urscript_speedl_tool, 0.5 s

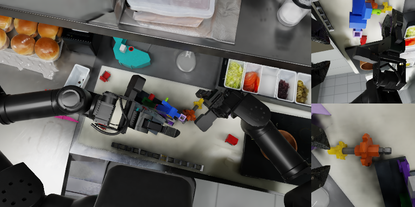R 198 1043 275, -20 93 30, -69 -36 63, 34. L 63 836 106, 81 56 -18, 50 -81 -31, 35. Camera 1110, 0 97 24, 100 0 0

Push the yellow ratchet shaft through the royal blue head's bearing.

speedl(in_tool([0.004, -0.025, 0.005, 0.16, 0.02, 0.00]), a=5) # right
rq_move(161) # right
speedl(in_tool([0.000, 0.000, 0.000, 0.00, 0.00, 0.00]), a=5) # left
rq_move(162) # left
